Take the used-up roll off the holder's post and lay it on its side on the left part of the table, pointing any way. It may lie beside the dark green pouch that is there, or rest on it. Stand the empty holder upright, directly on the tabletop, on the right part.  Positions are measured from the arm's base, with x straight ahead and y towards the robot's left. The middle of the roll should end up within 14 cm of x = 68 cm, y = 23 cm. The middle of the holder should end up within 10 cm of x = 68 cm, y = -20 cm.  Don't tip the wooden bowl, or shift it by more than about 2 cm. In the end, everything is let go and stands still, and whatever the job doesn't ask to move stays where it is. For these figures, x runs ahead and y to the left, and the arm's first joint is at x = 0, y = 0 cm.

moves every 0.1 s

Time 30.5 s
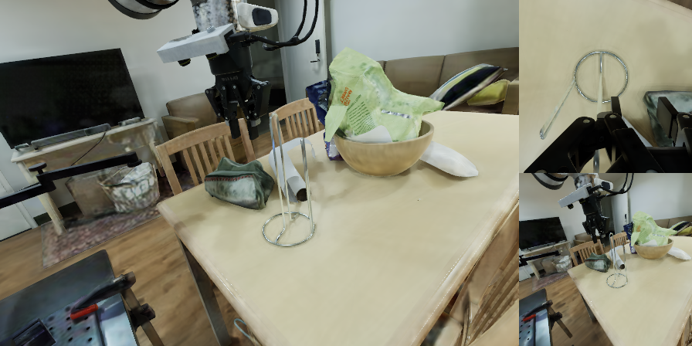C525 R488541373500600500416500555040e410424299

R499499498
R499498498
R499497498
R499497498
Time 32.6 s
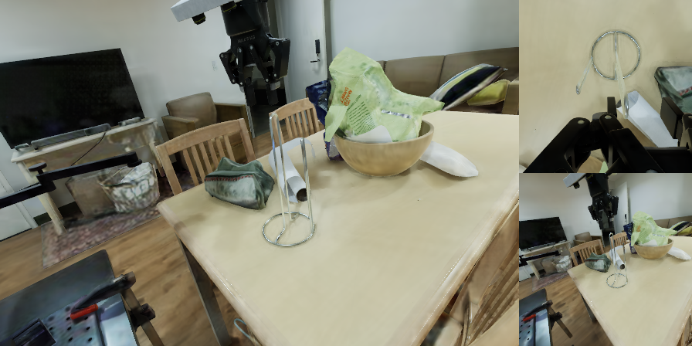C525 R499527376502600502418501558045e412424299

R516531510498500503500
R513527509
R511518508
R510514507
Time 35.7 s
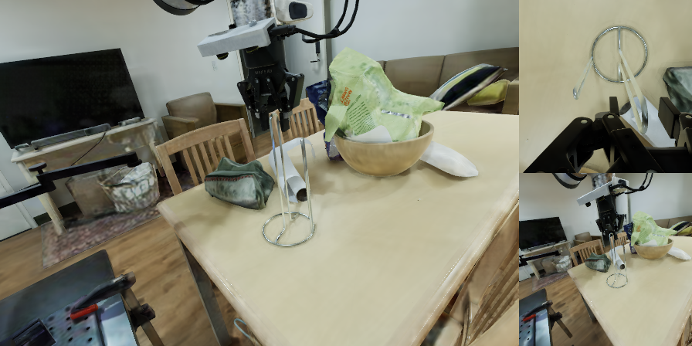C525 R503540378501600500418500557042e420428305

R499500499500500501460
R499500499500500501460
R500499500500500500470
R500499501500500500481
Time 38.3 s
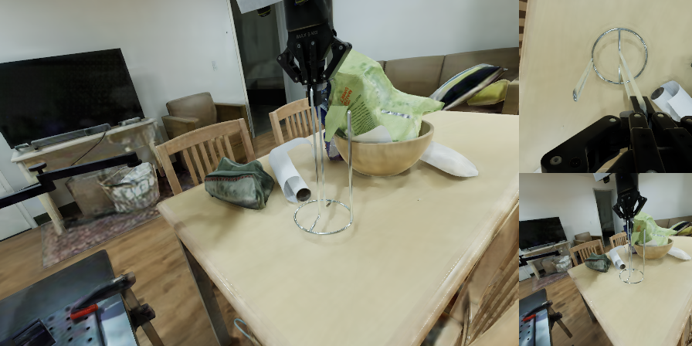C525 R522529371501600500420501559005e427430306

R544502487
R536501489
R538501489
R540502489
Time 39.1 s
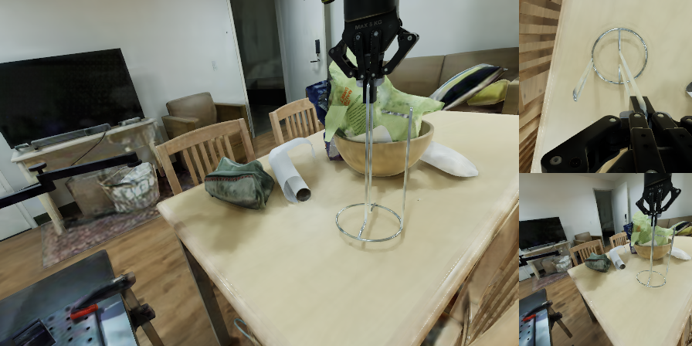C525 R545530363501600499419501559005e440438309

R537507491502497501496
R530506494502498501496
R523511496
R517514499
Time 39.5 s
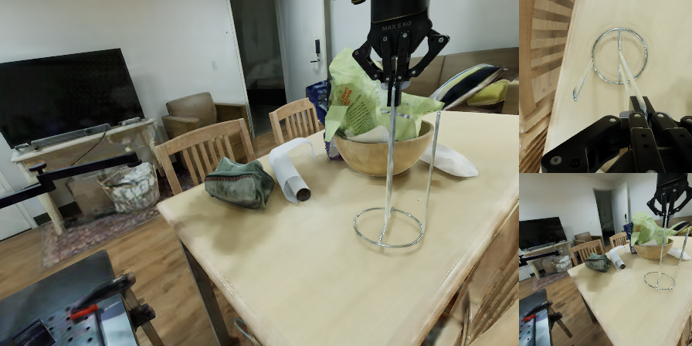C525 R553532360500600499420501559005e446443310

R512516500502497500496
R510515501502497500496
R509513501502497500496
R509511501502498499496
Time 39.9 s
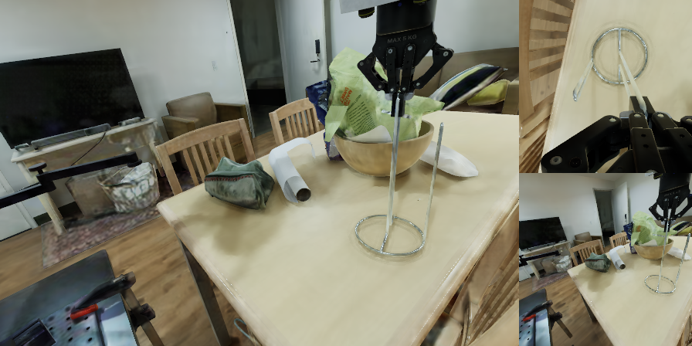C525 R554536360499600498419500559005e448445311

R509510501502498499496
R509510501502498498496
R509510501503498498496
R508509501503498498496
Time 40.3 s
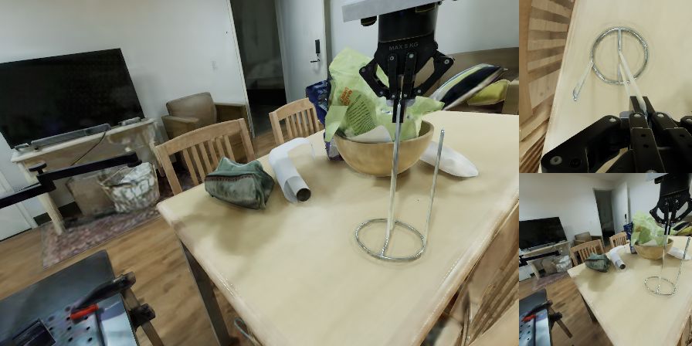C525 R555539360498600498419500559005e450447311

R507507501503498498496
R507504501502498498496
R506502502502498498496
R506502502502498498496
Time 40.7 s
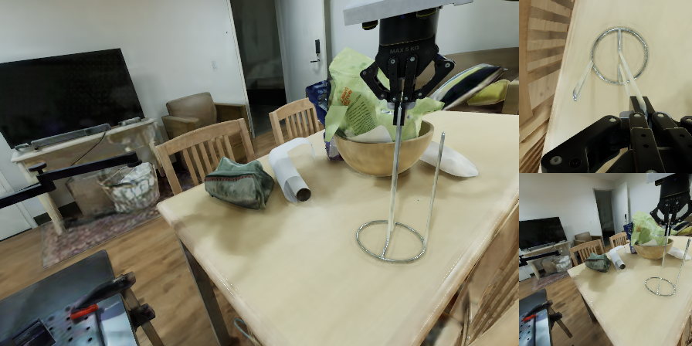C525 R555540360498600498419500559005e450447311

R506502502502498498496
R505502501502498498496
R503502501
hold
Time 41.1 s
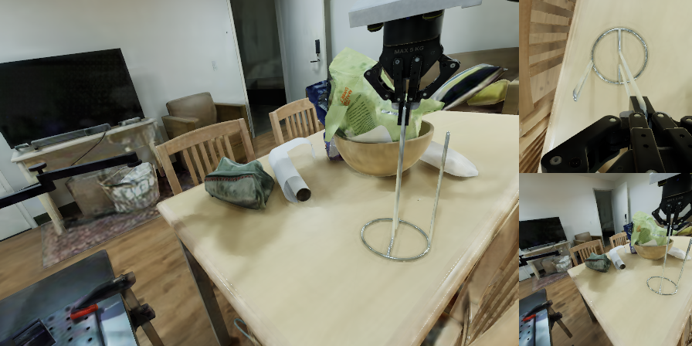C525 R557540360500600500418500558005e450447311

hold
R498501501
R498501500
R498501499
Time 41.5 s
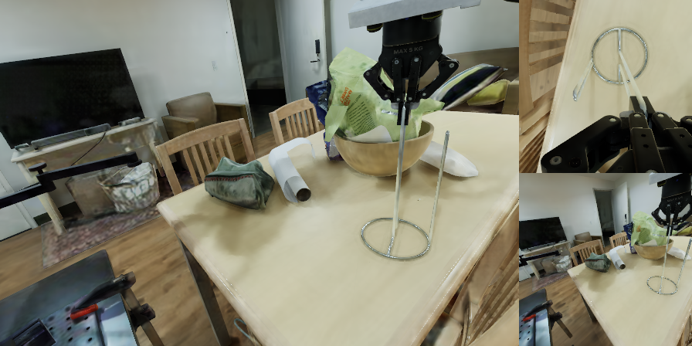C525 R557540360500600500418500557005e450447312

R498501499
R498501499
R498501499
R498501499
R498501499
R498501499500500500538
R498500499500500500538
R498500499500500501535
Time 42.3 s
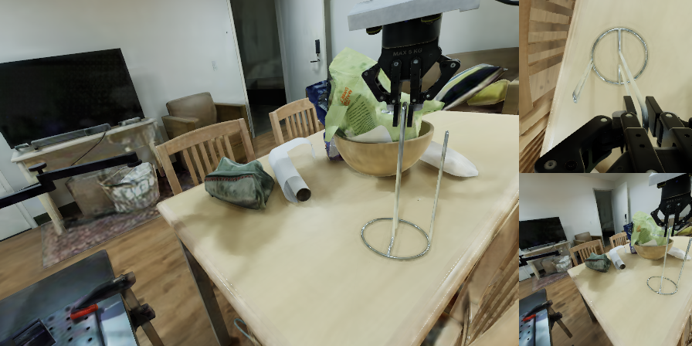C525 R557541360501600500418500557017e450447312

R499498499500500501525
R500496499500500500516
R500496500500500500506
R499497500
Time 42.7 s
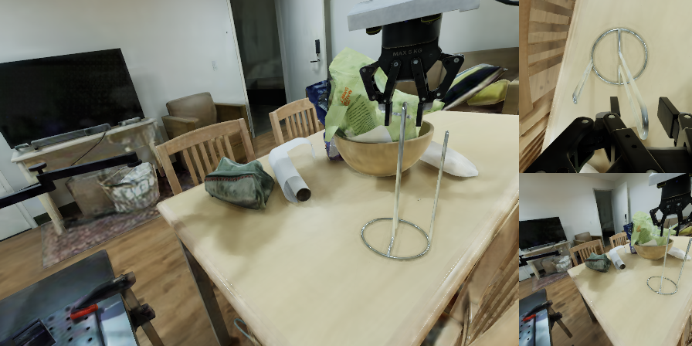C525 R557541360501600500418500557042e450447312

R499498500
hold
hold
hold
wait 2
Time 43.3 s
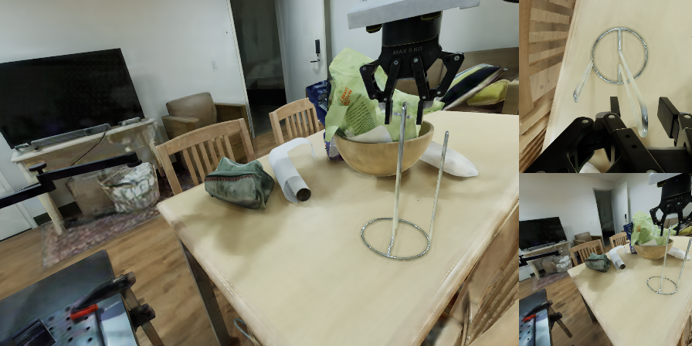C525 R557540360501600500418500557042e450447311

R498490499500500501511
R497480498500500501511
R494462496500500501527
R492447495500500500518
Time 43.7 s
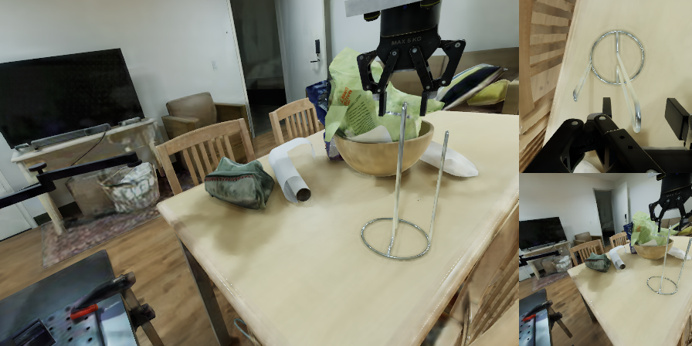C525 R555535359500600500418500558060e448445311

R488440491500500500528
R483439488500500500518
R484451488500500500514
R486463489500500500505
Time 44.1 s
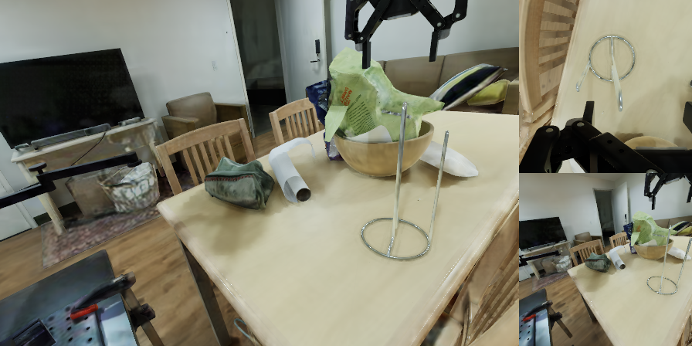C525 R551517357500600501418500558086e442439308

R491481492
R495494494
R498502496
R500504496
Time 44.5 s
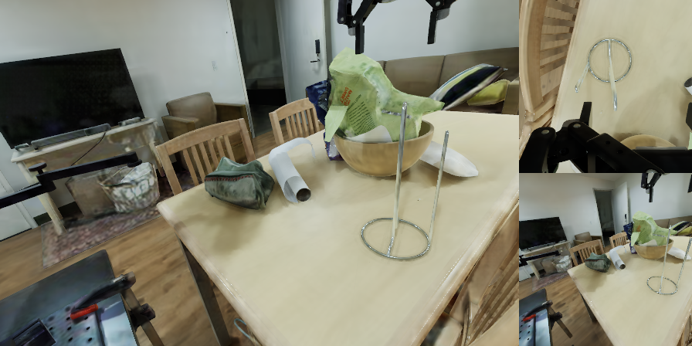C525 R549514356500600501418500558088e440437306

R501503497
R502501497
R503500498
R503500499
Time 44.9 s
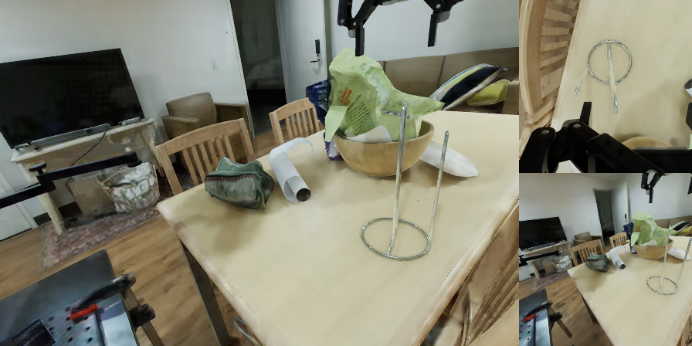C525 R549514355500600500418499558088e440437306

R502500499
hold
hold
hold
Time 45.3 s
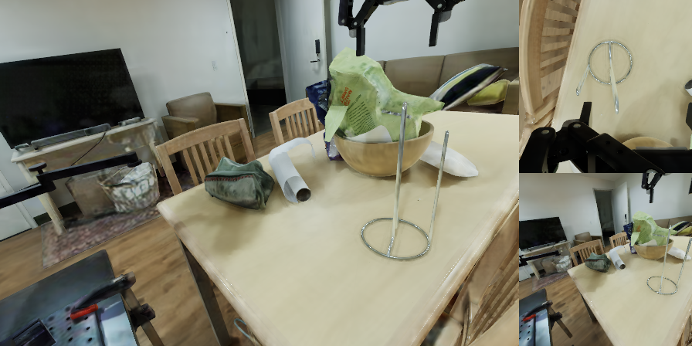C525 R549514355500600500418499558088e440437306

hold
hold
hold
hold
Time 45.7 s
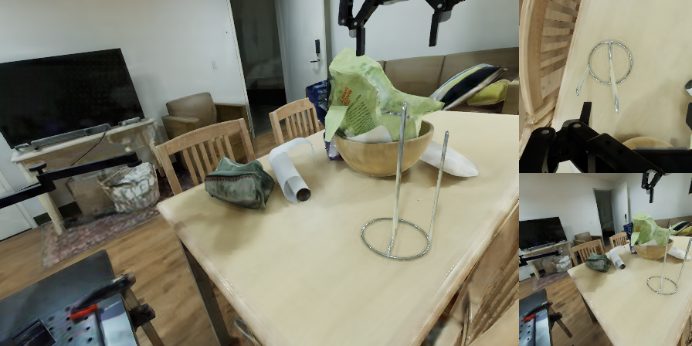C525 R549514355500600500418499558088e440437306

hold
hold
hold
hold
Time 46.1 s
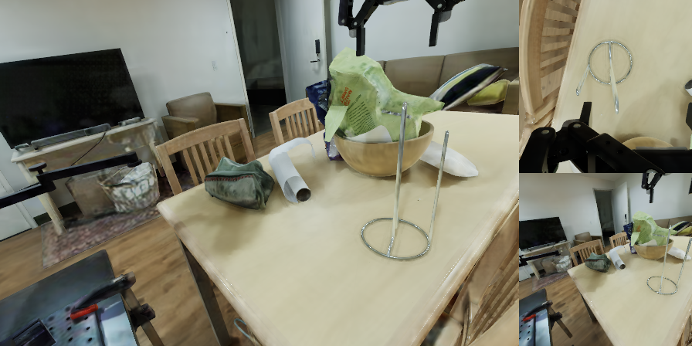C525 R549514355500600500418499558088e440437306

done
